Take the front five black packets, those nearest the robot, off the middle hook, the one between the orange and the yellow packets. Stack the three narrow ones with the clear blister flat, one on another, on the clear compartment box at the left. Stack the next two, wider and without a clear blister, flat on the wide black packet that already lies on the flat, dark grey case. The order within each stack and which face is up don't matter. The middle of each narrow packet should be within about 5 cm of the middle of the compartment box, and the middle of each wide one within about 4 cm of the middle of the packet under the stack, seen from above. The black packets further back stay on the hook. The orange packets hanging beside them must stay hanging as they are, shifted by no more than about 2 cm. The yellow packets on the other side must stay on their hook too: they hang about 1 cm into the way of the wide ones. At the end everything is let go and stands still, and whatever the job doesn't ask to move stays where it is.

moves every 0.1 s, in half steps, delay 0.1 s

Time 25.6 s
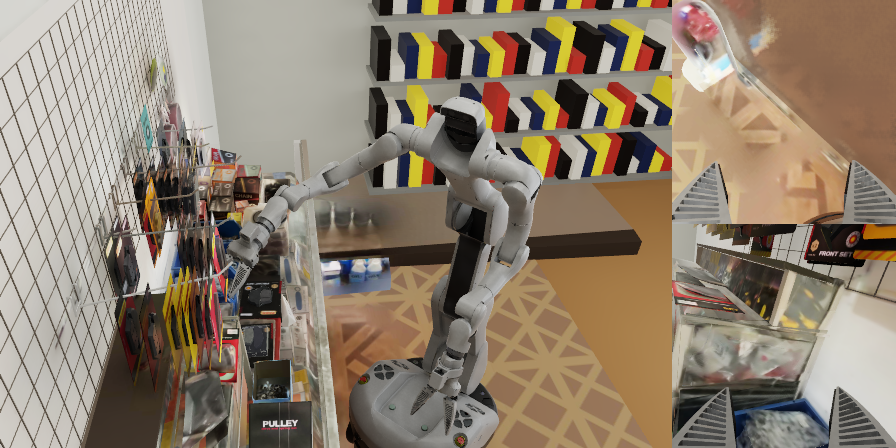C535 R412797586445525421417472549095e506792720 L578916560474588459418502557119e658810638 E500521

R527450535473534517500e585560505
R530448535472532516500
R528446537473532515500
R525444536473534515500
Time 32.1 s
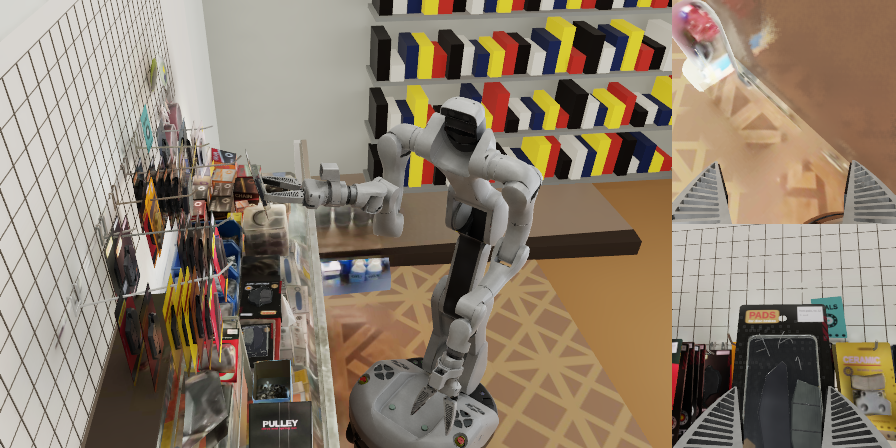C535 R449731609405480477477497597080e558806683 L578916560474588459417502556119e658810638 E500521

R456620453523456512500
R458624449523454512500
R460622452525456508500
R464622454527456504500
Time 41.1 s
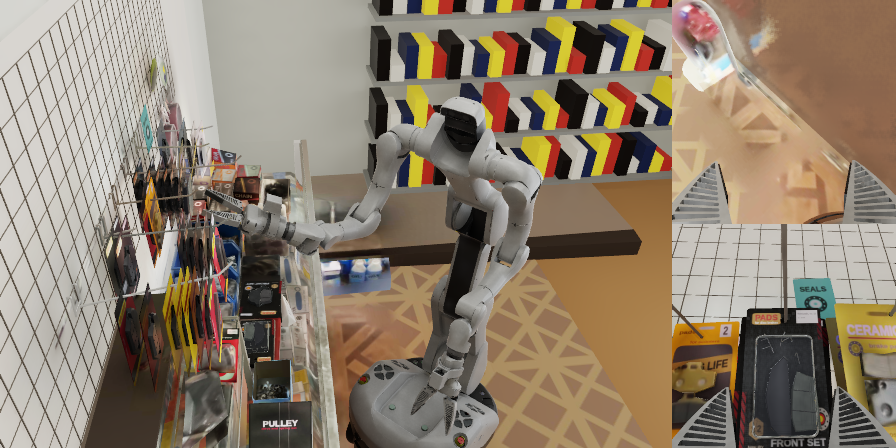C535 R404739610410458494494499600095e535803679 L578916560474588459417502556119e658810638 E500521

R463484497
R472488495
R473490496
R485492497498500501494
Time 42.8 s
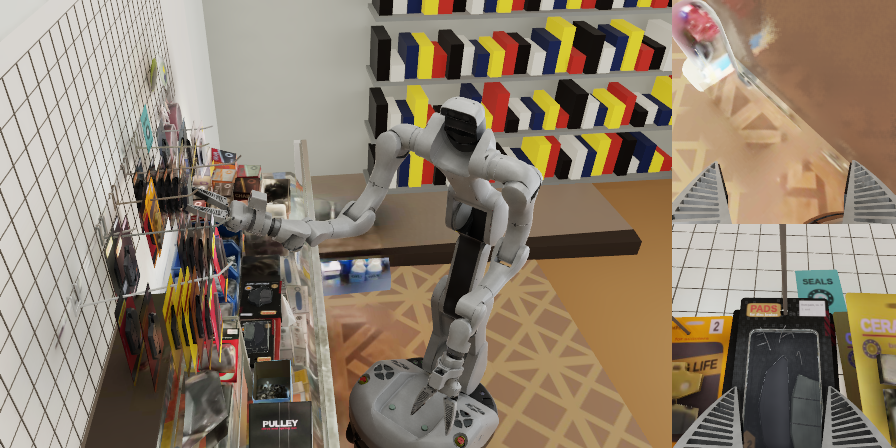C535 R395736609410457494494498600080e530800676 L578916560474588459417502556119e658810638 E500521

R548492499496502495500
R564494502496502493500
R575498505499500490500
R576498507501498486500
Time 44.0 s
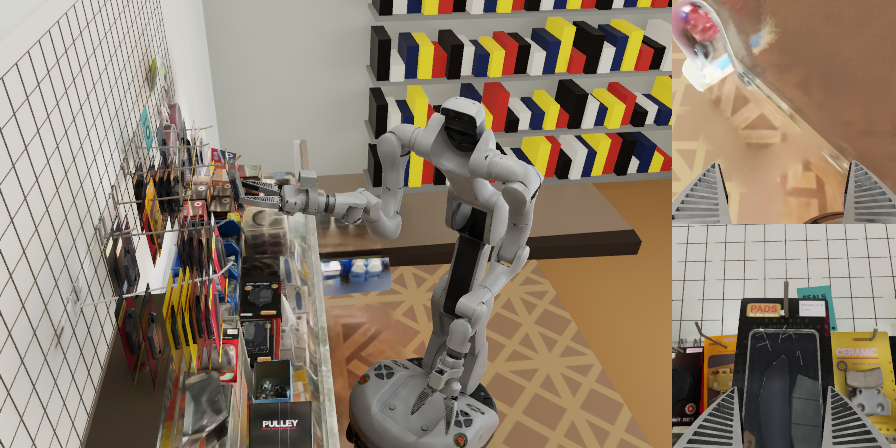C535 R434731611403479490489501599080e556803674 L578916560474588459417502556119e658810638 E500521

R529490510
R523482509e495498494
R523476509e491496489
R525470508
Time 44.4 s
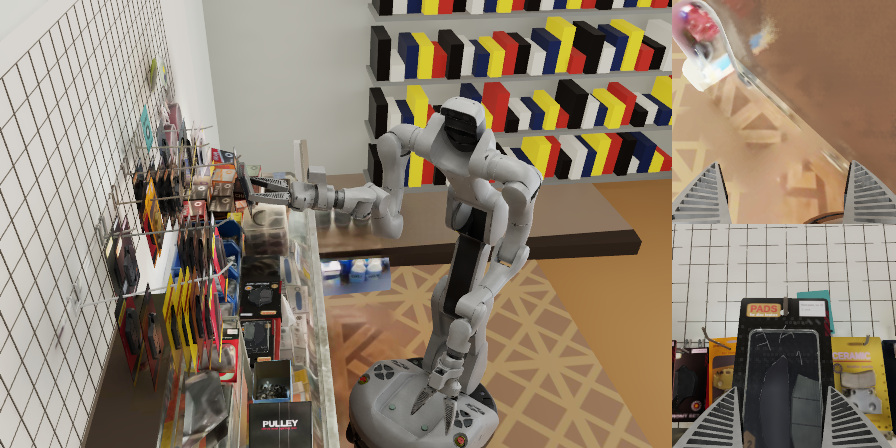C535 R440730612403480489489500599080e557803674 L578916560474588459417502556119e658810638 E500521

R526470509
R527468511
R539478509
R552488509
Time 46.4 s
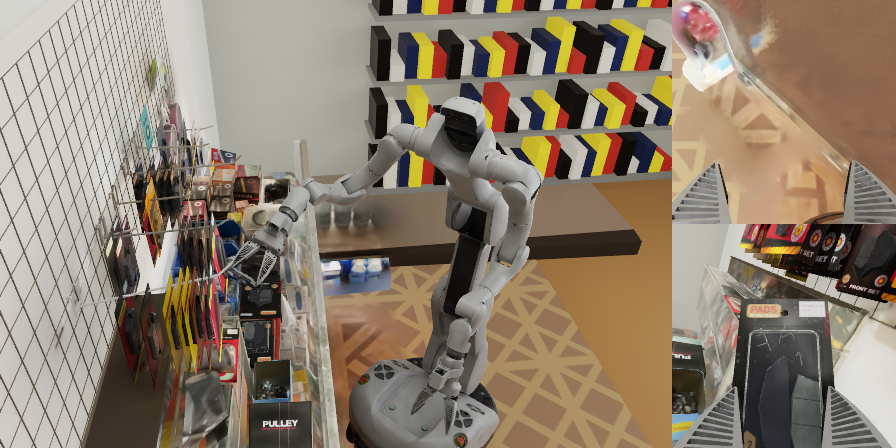C535 R434794591454529416413465535080e519801719 L578916560474588459417502556119e658810638 E500521

R501552494542486478500
R496544498543490480500
R494538499543490480500
R492532499540490480500
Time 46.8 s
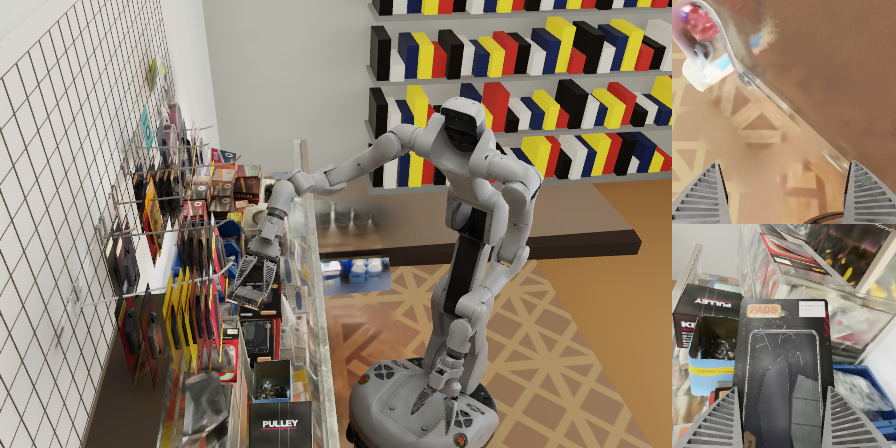C535 R437806590469557424406471517080e502790714 L578916560474588459417502556119e658810638 E500521

R486524499539492481500
R486522496539492481500
R482520494537492482500
R483520488536490483500
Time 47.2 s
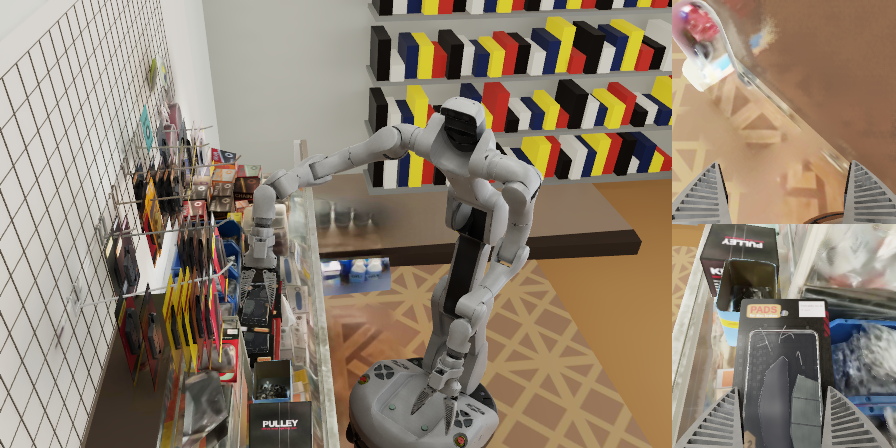C535 R441821591490585448401488499080e488771698 L578916560474588459417502556119e658810638 E500521

R487538482524492488500
R488554479510496494500
R497568490506498498500
R502562496e508510494
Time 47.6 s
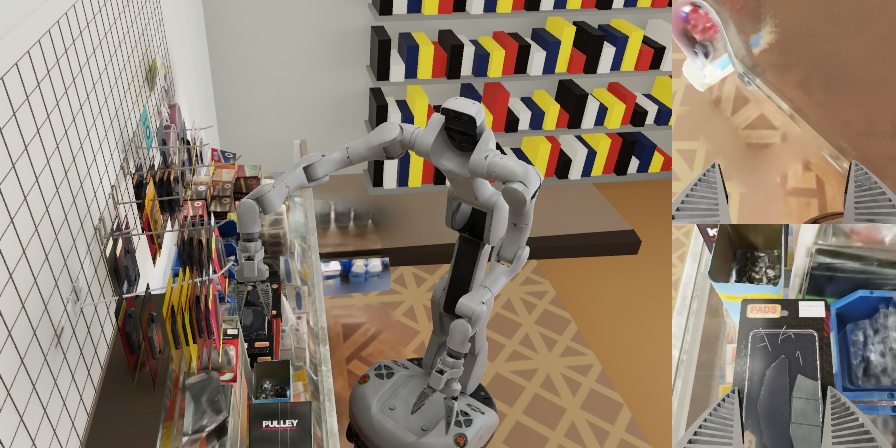C535 R439831589499592461400497493079e486763683 L578916560474588459417502556119e658810638 E500521

R500548500e503508503
R496528501
R497512500
R504508499
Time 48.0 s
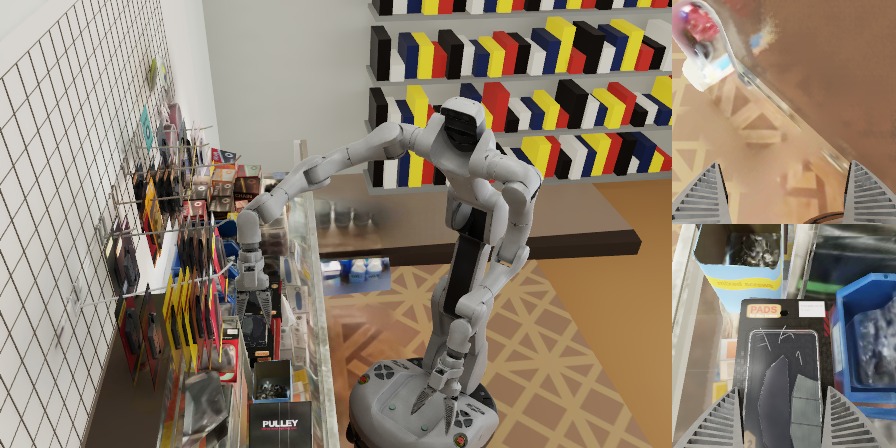C535 R438839589499593462400496493079e487764682 L578916560474588459417502556119e658810638 E500521

R503506500
R503504500
R503504500
R503504500
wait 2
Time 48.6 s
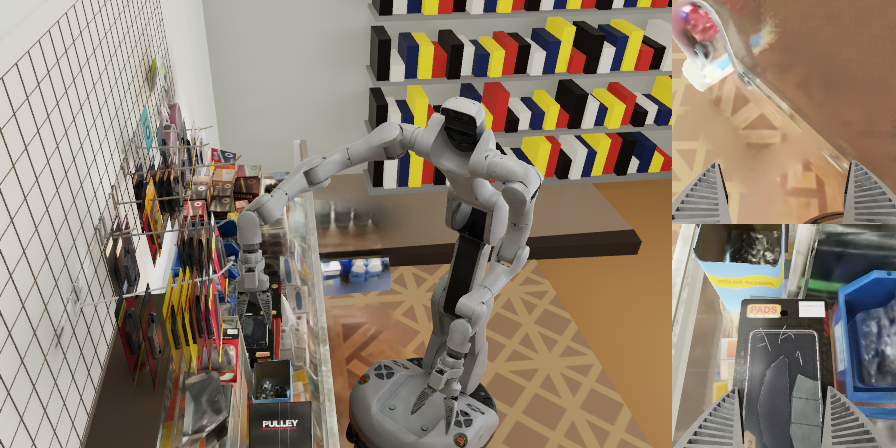C535 R439839589499593463400496493079e487765682 L578916560474588459417502556119e658810638 E500521

hold
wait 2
R500500500499500498518
R500500500500500500518
R500502503500500500512
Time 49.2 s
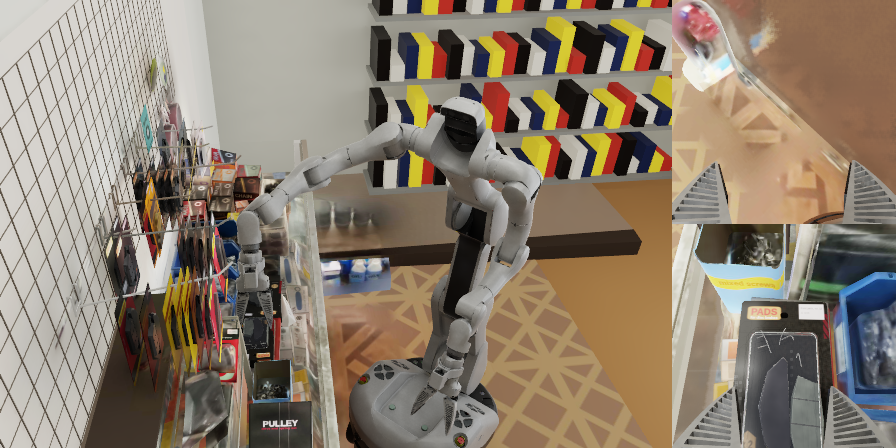C535 R439839589500592462400497492089e487765682 L578916560474588459417502556119e658810638 E500521

hold
R498502504
hold
hold
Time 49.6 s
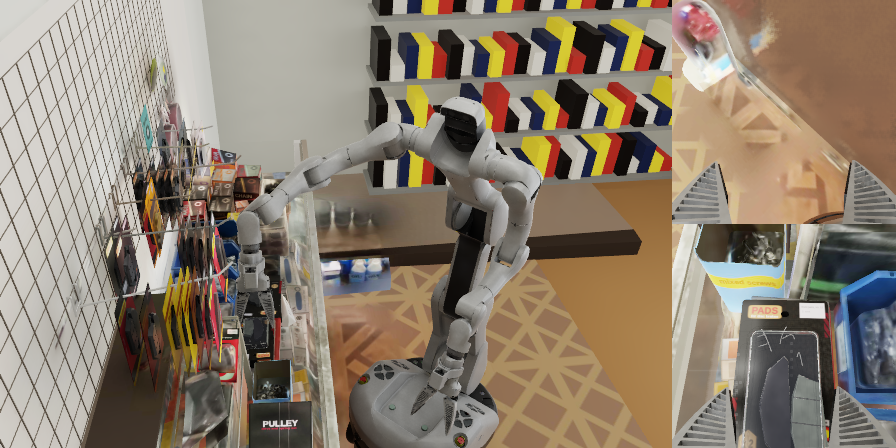C535 R439840589500593462400497492095e487765682 L578916560474588459417502556119e658810638 E500521

R499476498
R500454500
R476422494488504505500
R454406489476508509500
R436418488466512513500
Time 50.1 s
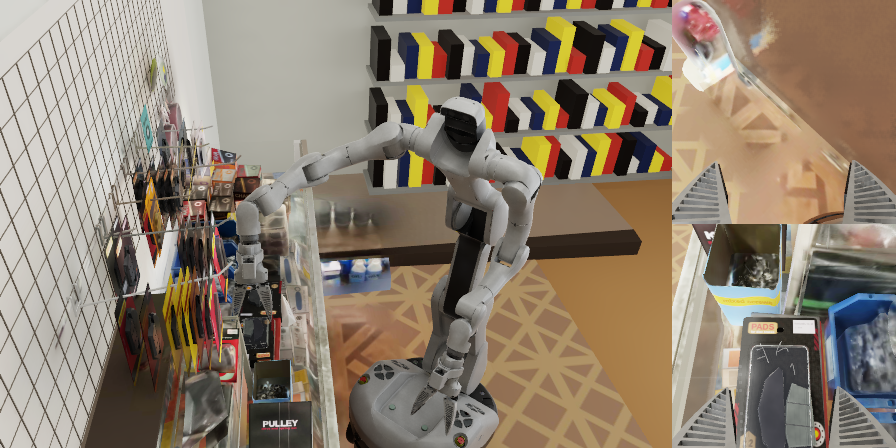C535 R436828587497590456400494494095e486763685 L578916560474588459417502556119e658810638 E500521

R430442491460514515500
R427456493459516516500
R432462494460516515500
R443460498462516516500
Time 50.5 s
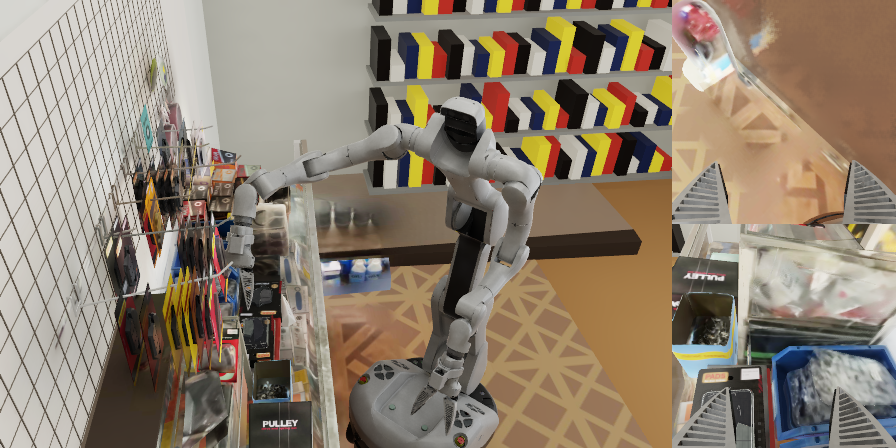C535 R421812583482572433402484509095e486769698 L578916560474588459417502556119e658810638 E500521

R453458503463518518500
R468460511466522518500
R479460515466526518500
R496462517467526517500
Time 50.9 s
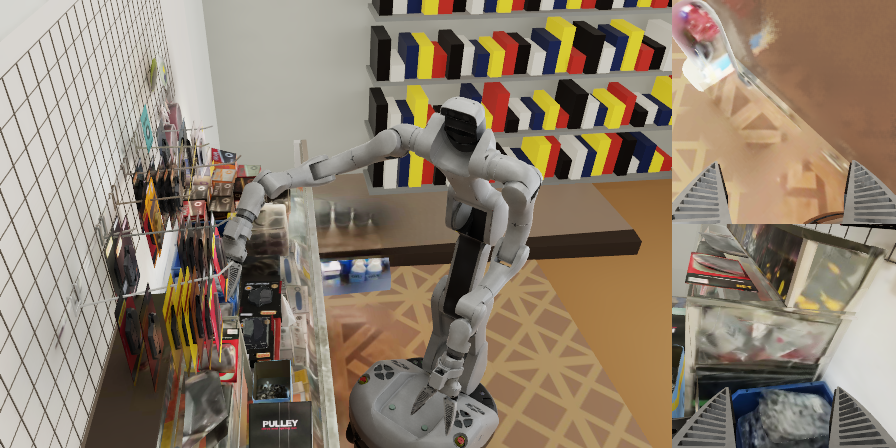C535 R409799583461546421408475531095e493779710 L578916560474588459417502556119e658810638 E500521

R504462520470528517500
R512458527472530516500
R516452531473532517500
R518450534473536517500
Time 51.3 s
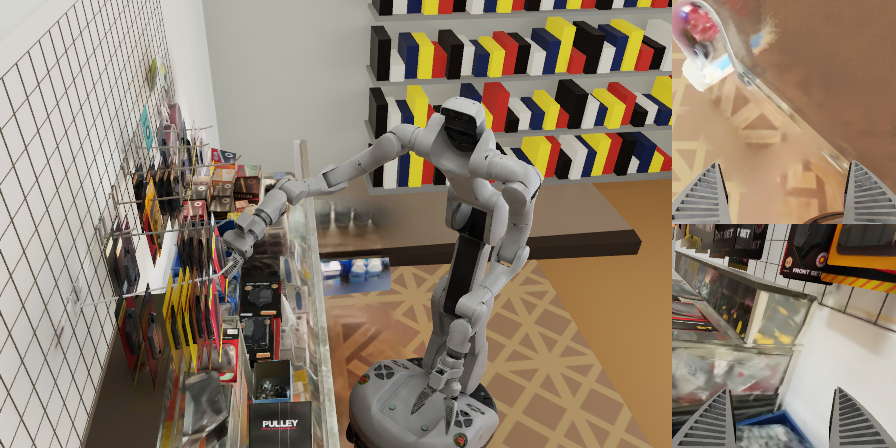C535 R407787588438522424422473556095e505792716 L578916560474588459417502556119e658810638 E500521

R522446536473536517500
R522442536471536519500
R522440536471536519500
R521438537473536517500
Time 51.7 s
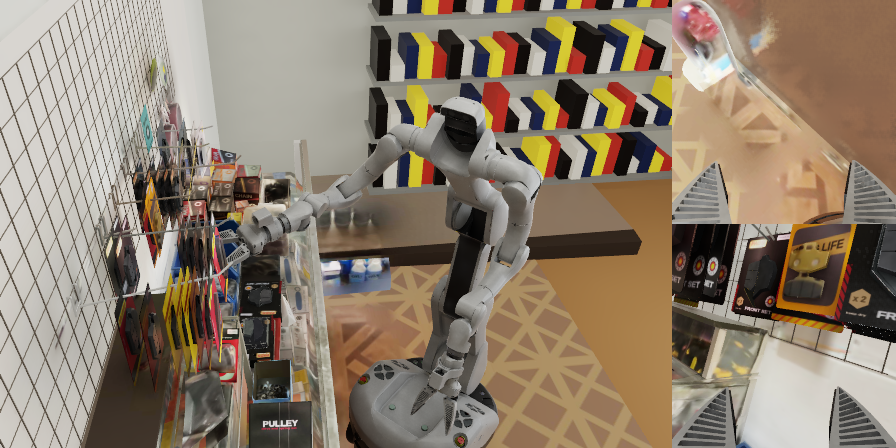C535 R409776595418499442444476579095e519802714 L578916560474588459417502556119e658810638 E500521

R518434537473536517500
R515430537471536519500
R514426538470536520500
R514426538470536520500
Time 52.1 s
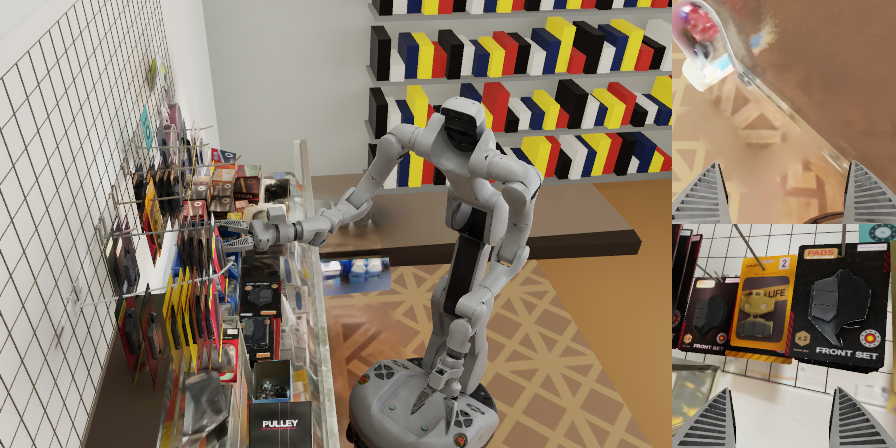C535 R411765602408481464467484593095e529807706 L578916560474588459417502556119e658810638 E500521

R511422538470538520500
R494408524477528516500e525484393
R478392511483518511500e514476395
R474416501490508503500
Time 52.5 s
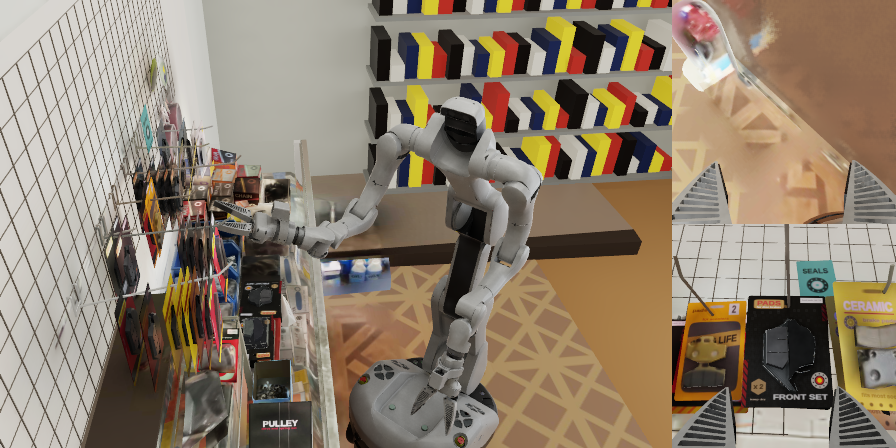C535 R410748610407464494494500600095e533806689 L578916560474588459417502556119e658810638 E500521

R478438492
R486464496e501488470
R496482498e512494480
R503496497
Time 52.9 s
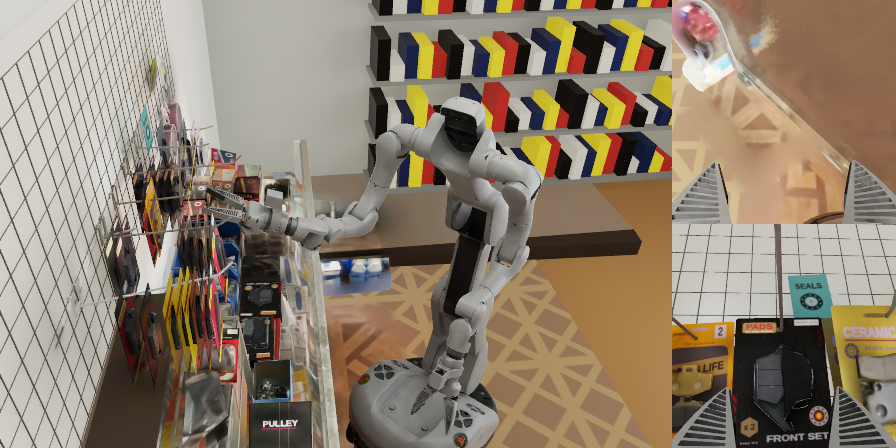C535 R407738610407463497496502600095e533803680 L578916560474588459417502556119e658810638 E500521

R503496497
R502496499
R502496499
hold
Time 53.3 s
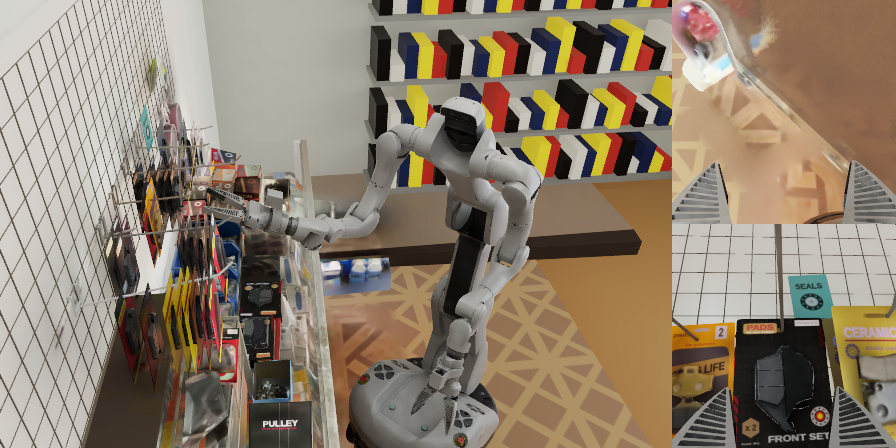C535 R407737610407463497496503600095e534802679 L578916560474588459417502556119e658810638 E500521

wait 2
R480490498502498499500
R462482498505496496500
R442476499505494493500
R433470498505492493500e463478481
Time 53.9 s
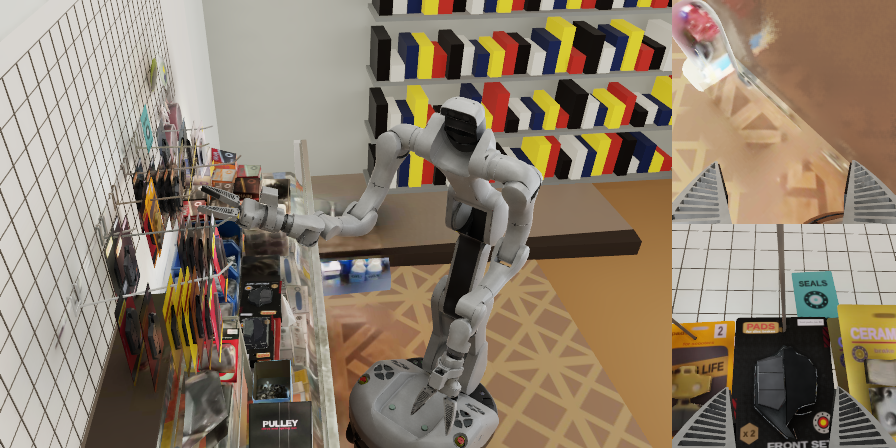C535 R402736609407465495494500600095e531801678 L578916560474588459417502556119e658810638 E500521

R443474498505496496500e471480480
R459488495
R468494496
R472496497
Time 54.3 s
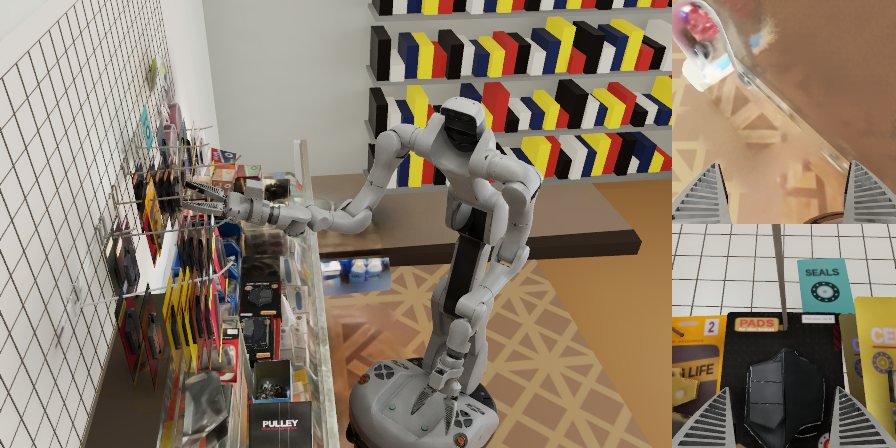C535 R392732609406467491492498600095e526798675 L578916560474588459417502556119e658810638 E500521

R485496497497498500494
R494496499499498498494
R497498500500498500488
R497500500500500500488
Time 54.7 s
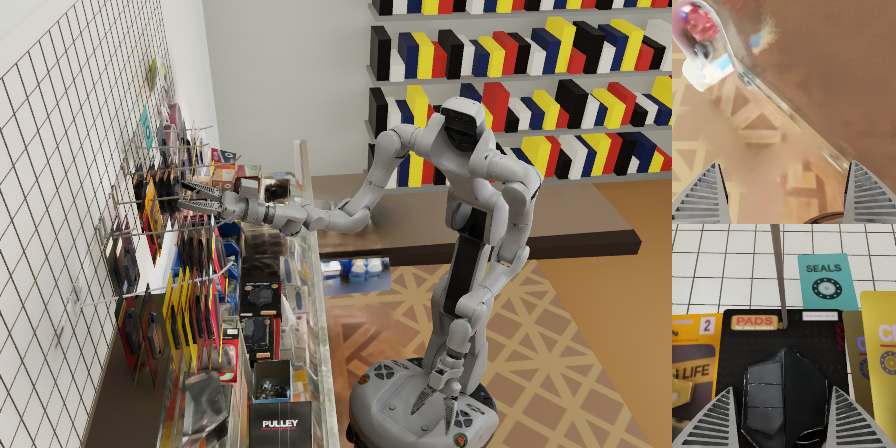C535 R389732609406467491491498600087e524797674 L578916560474588459417502556119e658810638 E500521

R498502501500500500488
R500500500499500498488
R500500500499500498494
R500500500500500500494
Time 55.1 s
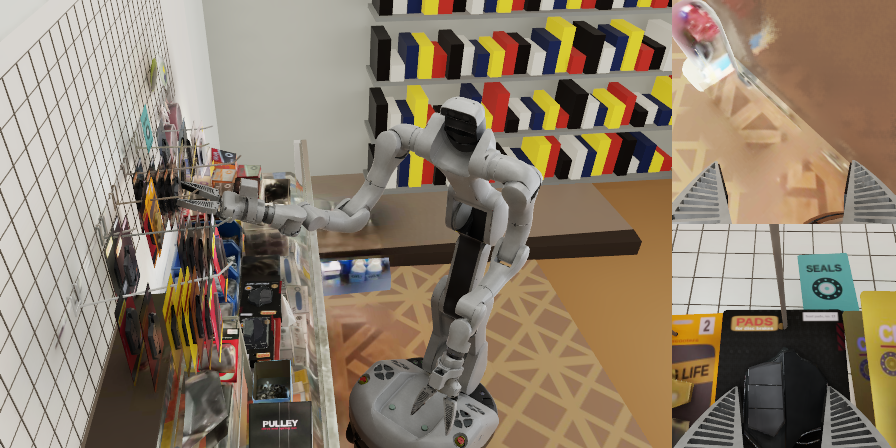C535 R389732609406467491491498600079e524797674 L578916560474588459417502556119e658810638 E500521

R500500500500500500494
R500500500500500500504
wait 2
R503500500500498500500
R504498502500494500500
R507496505500488500500
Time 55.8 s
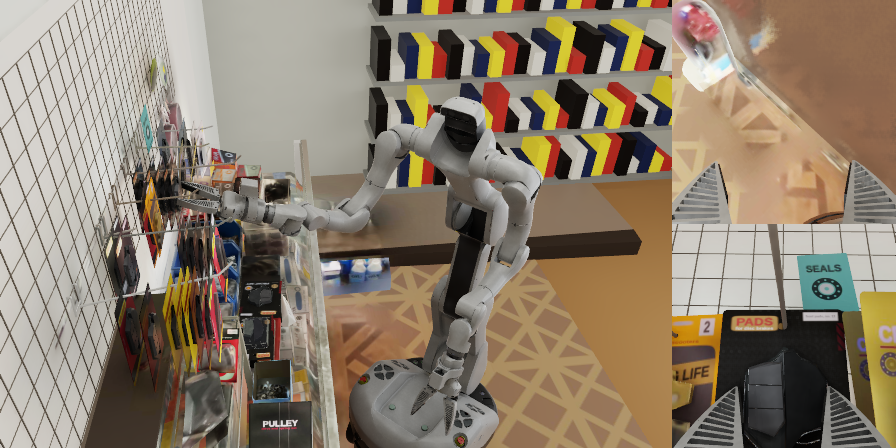C535 R389731609406467490490498599079e524797675 L578916560474588459417502556119e658810638 E500521

R509496505500484500500
R515498506503476500500
R521500506503468500500
R525502508503464500500
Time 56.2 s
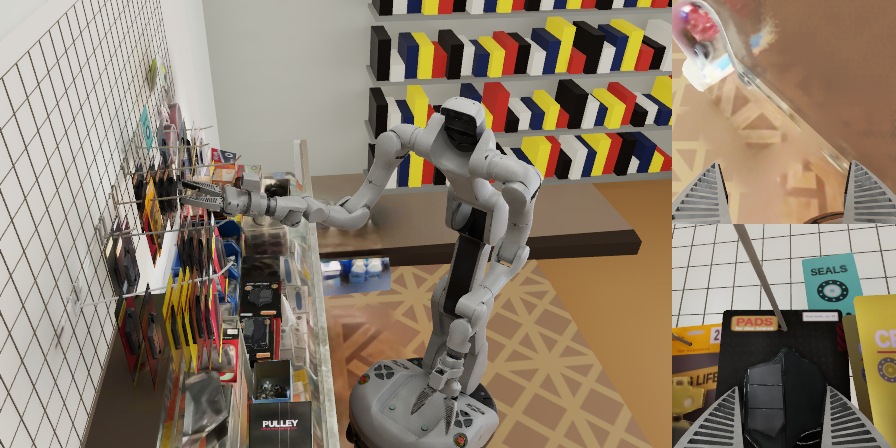C535 R392730609408468477476499597079e524800682 L578916560474588459417502556119e658810638 E500521

R527504504501462502500
R532500504503470503500
R538498505503478503500
R554496505502488499500
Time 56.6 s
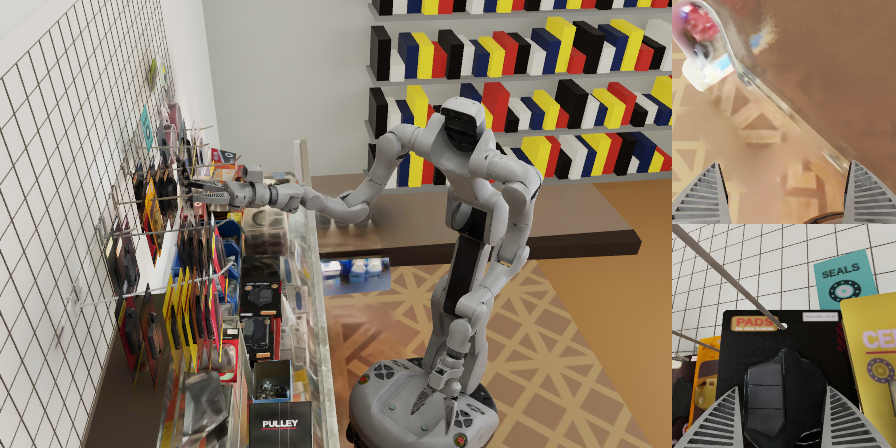C535 R397730611416467456454498589079e524803694 L578916560474588459417502556119e658810638 E500521

R565498506503498495500
R570498506505500493500
R572500505505498493500
R572498505504504492500
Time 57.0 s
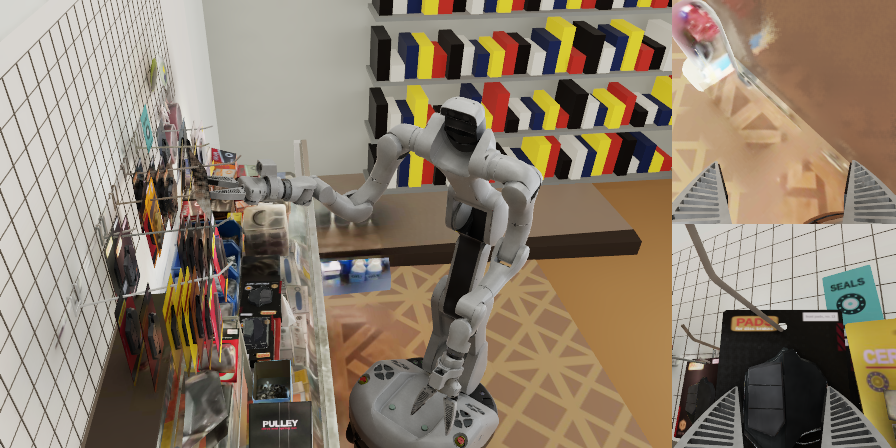C535 R409728612417471453452498588079e528806698 L578916560474588459417502556119e658810638 E500521

R572498502504508489500
R569494505502516490500
R566488507499524490500
R558488504496524493500
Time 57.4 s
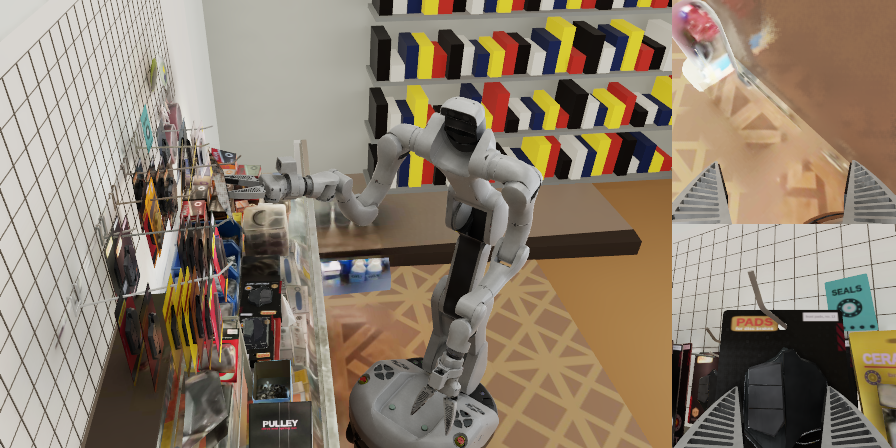C535 R423728613411478460459499591079e533807695 L578916560474588459417502556119e658810638 E500521

R547488503498520494500
R539486504497516497500
R537484503497512497500
R528478505497508500500
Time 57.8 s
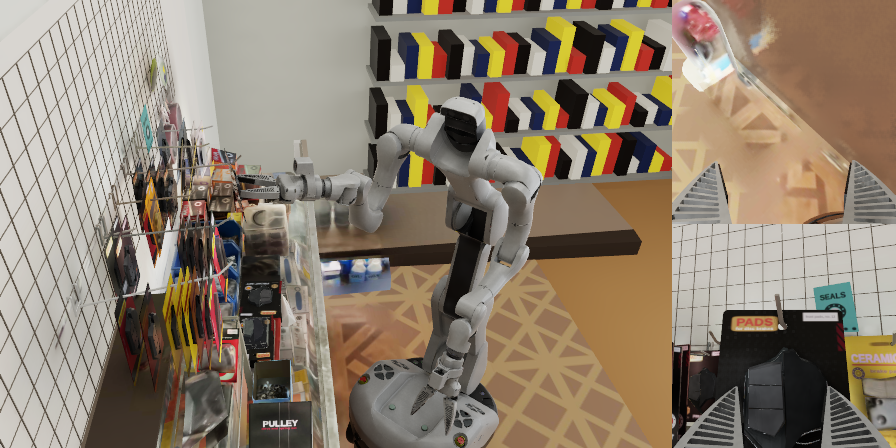C535 R433727612406481472471501596079e538806685 L578916560474588459418502556119e658810638 E500521

R524472506
R522468508e515488464
R525466508e518488462
R528468503
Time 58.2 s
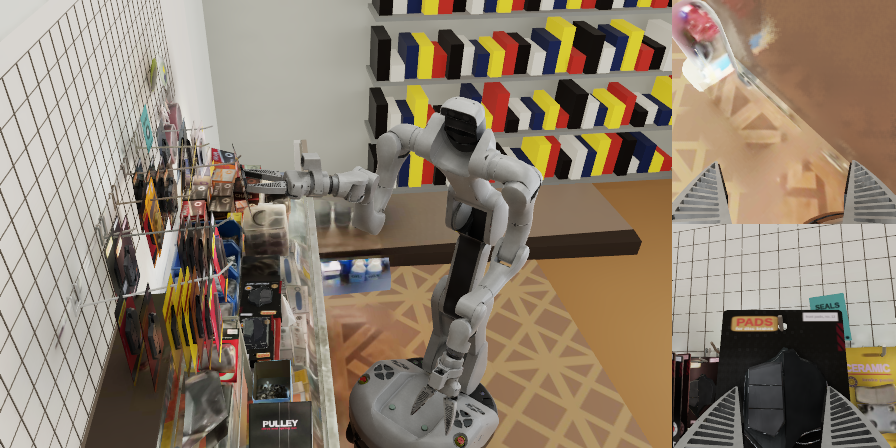C535 R438723613405481475474501597079e541804680 L578916560474588459418502556119e658810638 E500521

R529466504
R540474508
R552484509
R534522500507492496500e523508512
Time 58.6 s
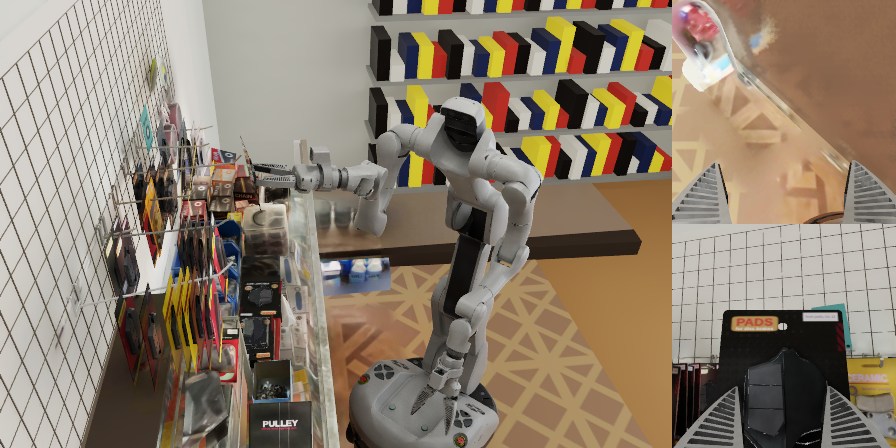C535 R445718613405481474474502596079e542803676 L578916560474588459417502556119e658810638 E500521

R510556494516484494500e514518538
R488602486525474492500
R475624479531468490500
R472634476534466490500
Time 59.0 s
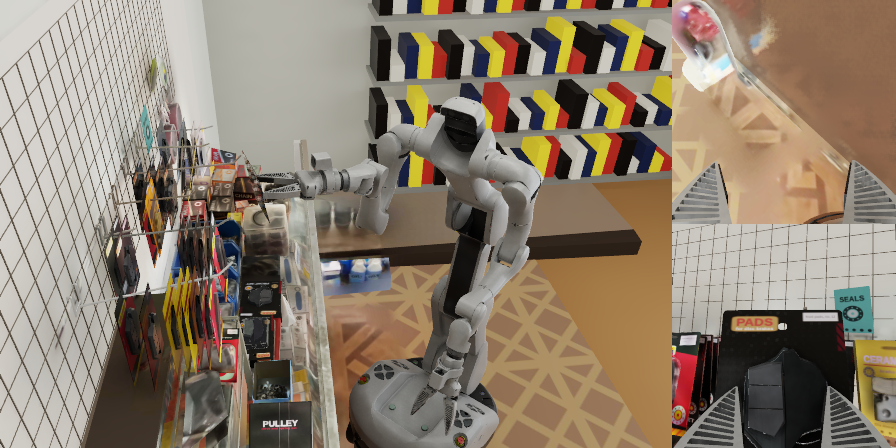C535 R446731611409489459460492591079e543806685 L578916560474588459417502556119e658810638 E500521

R474636475535466492500
R475636474535466492500
R474638475535466492500
R472636476533464493500
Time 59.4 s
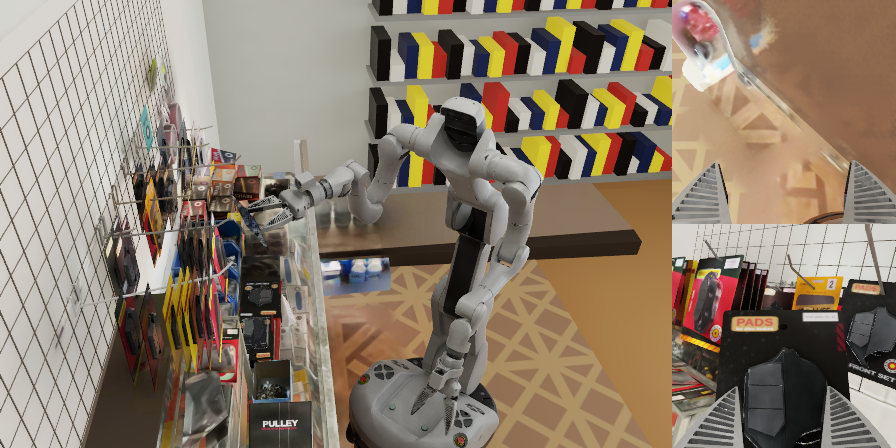C535 R441757607422507438438476575078e536809704 L578916560474588459417502556119e658810638 E500521

R471636475535464492500
R472634479534466490500
R472628485534466490500
R476620502535470489500
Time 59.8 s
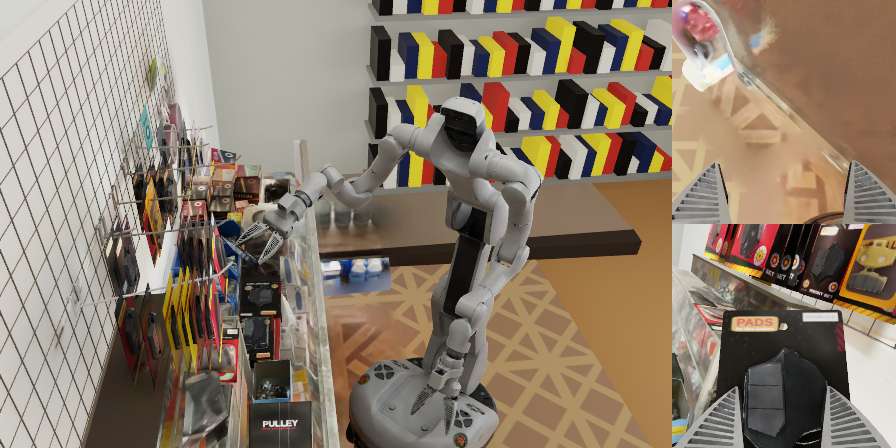C535 R436781603438525425422467554078e527805719 L578916560474588459417502556119e658810638 E500521

R477612516538474486500
R483594533538478484500
R487584544539480481500
R493576563540484479500
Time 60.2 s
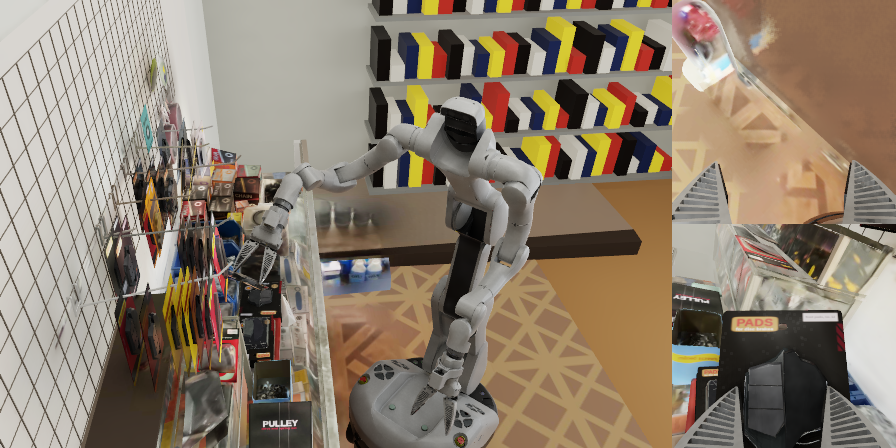C535 R433804606458550424410467528078e512795727 L578916560474588459417502556119e658810638 E500521

R495568575540488479500
R498556582542492478500
R501550588540494477500
R497540593539496478500
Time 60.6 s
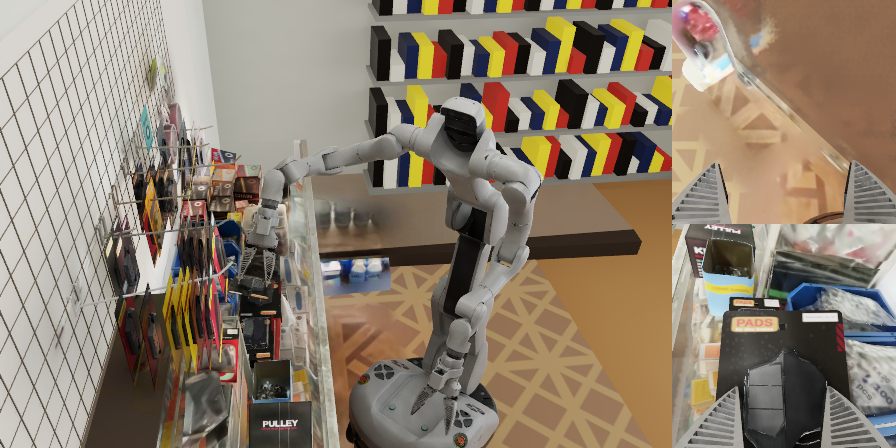C535 R436822622479579442402480508078e498778730 L578916560474588459417502556119e658810638 E500521

R499540592540496479500
R496546579534496482500
R483544567528498487500
R486556533515498493500
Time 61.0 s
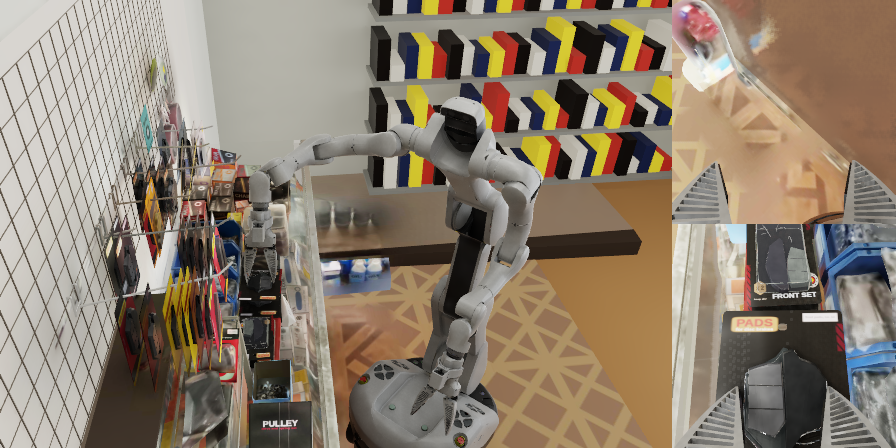C535 R439833639494593463400494501078e490767729 L578916560474588459418502556119e658810638 E500521

R487558503
R497554497
R505544503
R501520502e500498503
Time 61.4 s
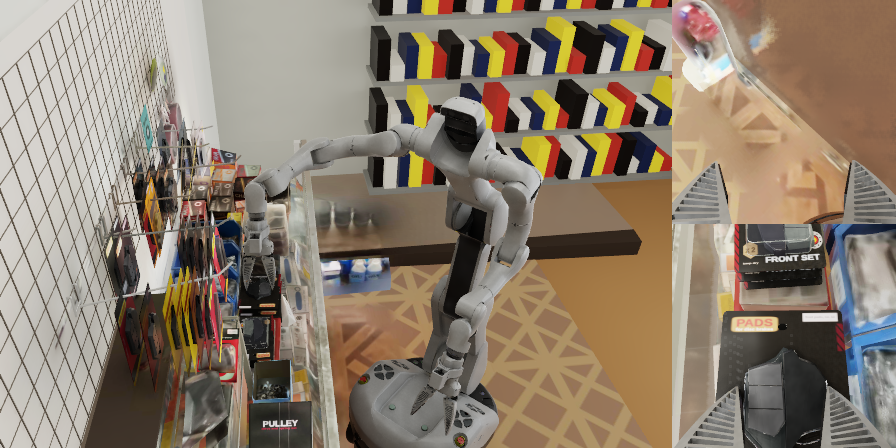C535 R437845643497595469400497501078e490769726 L578916560474588459418502556119e658810638 E500521

R500508500e497494503
R496496498
R496496498
hold
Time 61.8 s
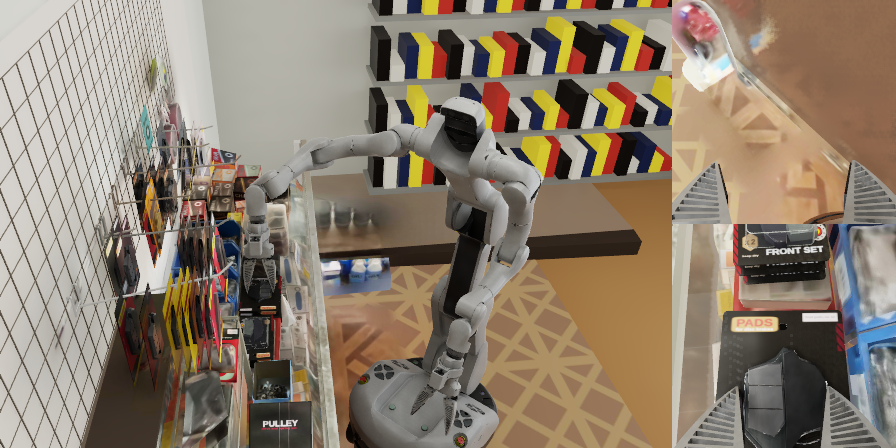C535 R437847643497595470400497500078e490769727 L578916560474588459418502556119e658810638 E500521

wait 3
R500502500
R500504500
R501506502
R501508502
R503508503
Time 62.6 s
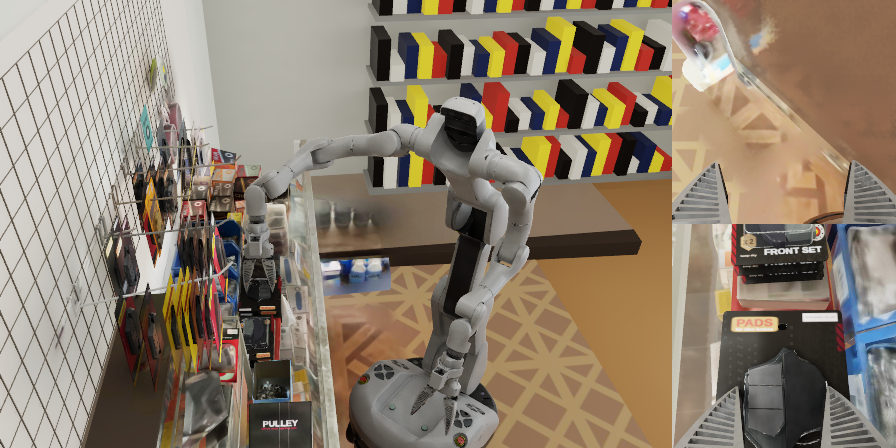C535 R436847643497595469400497500078e490769727 L578916560474588459418502556119e658810638 E500521

R501508502
R503508500
R503508500
R504508502
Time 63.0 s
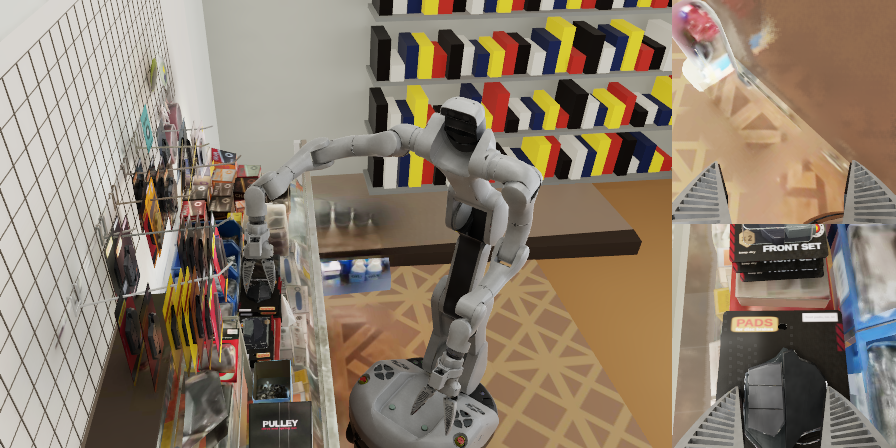C535 R436848643497595469400497500078e491769727 L578916560474588459418502556119e658810638 E500521

R504508502
R503506500
R504506499
R504506499
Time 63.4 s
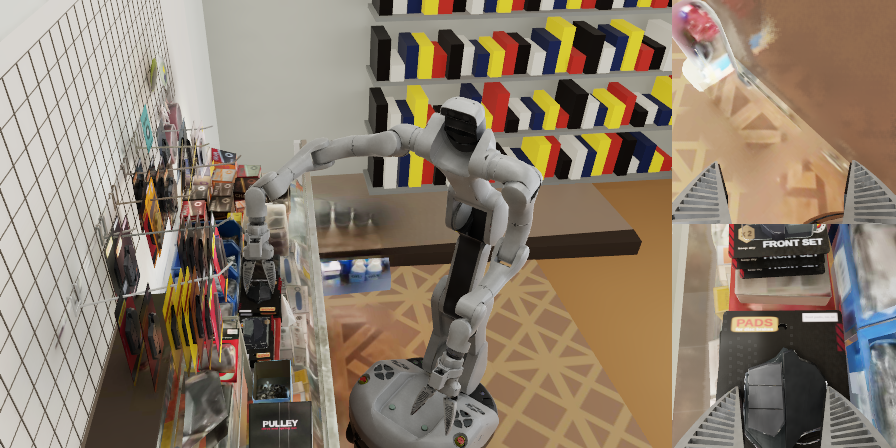C535 R436849644497595470400497500078e491770727 L578916560474588459418502556119e658810638 E500521

R504508499
R503508497
R503508500
R500500500
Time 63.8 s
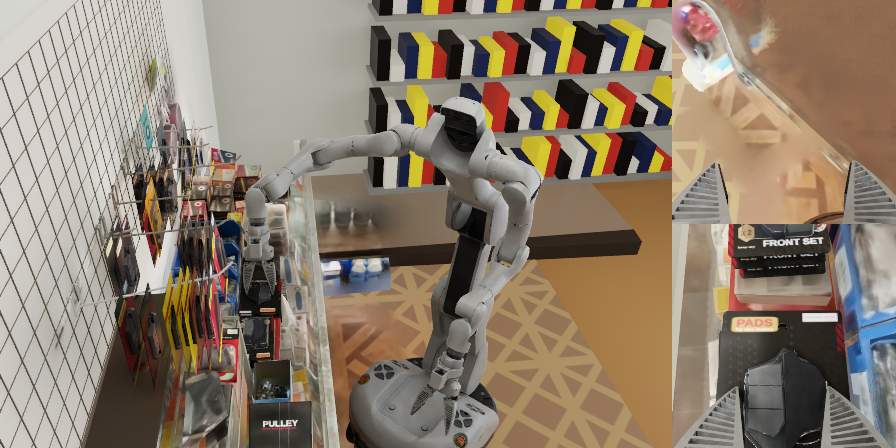C535 R436850643497595469400497500078e491770727 L578916560474588459418502556119e658810638 E500521

hold
hold
hold
hold
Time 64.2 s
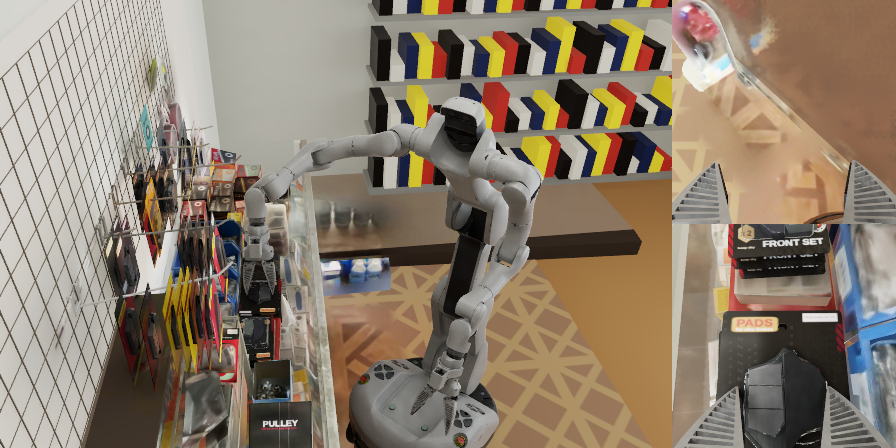C535 R436850643497595469400497500078e491770727 L578916560474588459418502556119e658810638 E500521

hold
R500502500500500500519
R500502500500500500519
R500500500500500500513
hold
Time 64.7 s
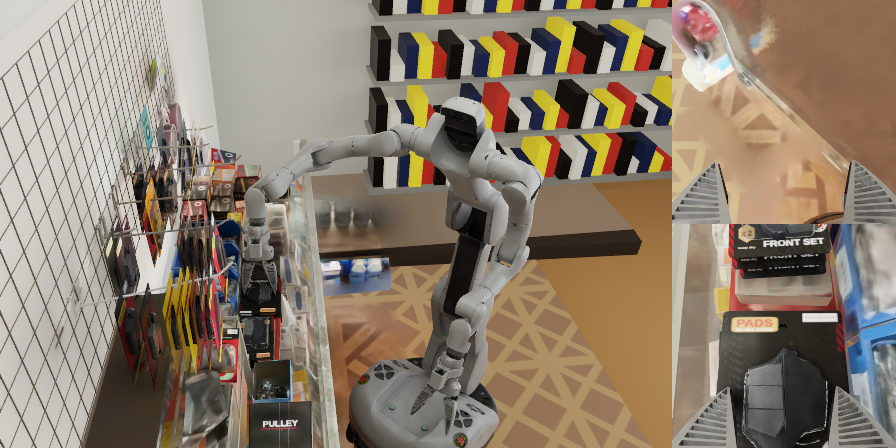C535 R436850643497595469400497500094e491770727 L578916560474588459418502556119e658810638 E500521

hold
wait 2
R500480500
R500460500
R488424486492502506500
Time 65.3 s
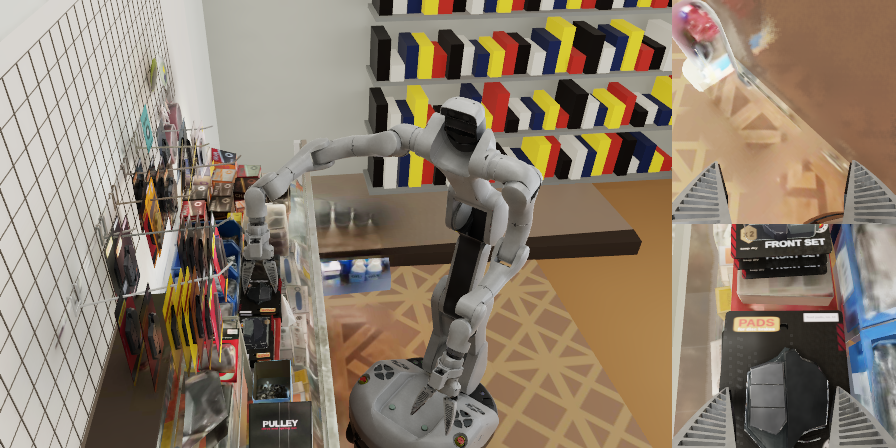C535 R437849643498595469400497500095e491770727 L578916560474588459418502556119e658810638 E500521

R483400473486504509500
R475402458476506515500
R464402441466508518500
R468418440464508519500
